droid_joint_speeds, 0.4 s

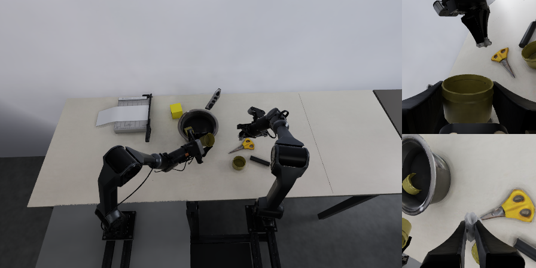R joints -8 101 -64 38 55 -29, 357 -260 130, 23 47 -85, 0 -87 -49, 12. L joints -45 112 -45 11 -50 41, 320 -86 153, 55 -80 -24, -67 -25 -70, 61. Camera -191 -31 1031, 53 -3 -85, -5 -100 0

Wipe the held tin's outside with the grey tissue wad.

[-0.11, 0.04, -0.01, -0.32, -0.05, -0.27, 1.00, 0.00, 0.00, 0.00, 0.00, 0.00, 0.00, 0.79]
